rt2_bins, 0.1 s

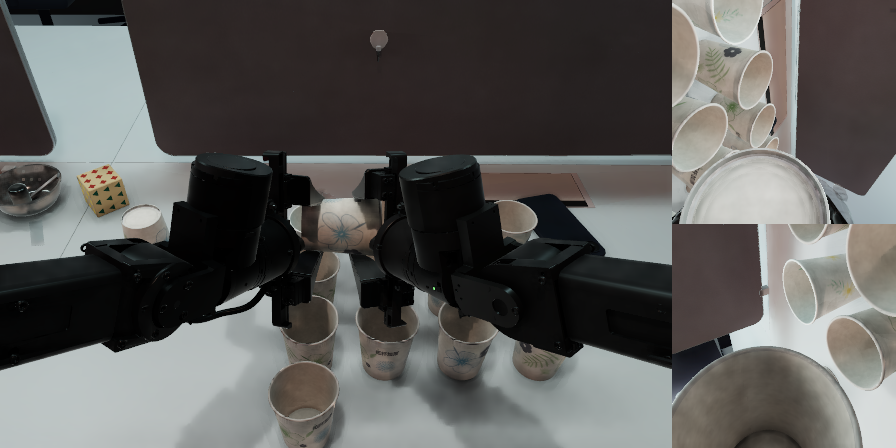R 423 -14 187, 80 42 -43, -47 1 -88, 67. L 423 32 188, 80 -43 -42, 47 -1 88, 56. Camera -34 11 583, 76 0 -65, 0 -100 0

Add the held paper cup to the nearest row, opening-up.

0 129 129 127 128 127 128 84 128 128 128 127 129 128 101
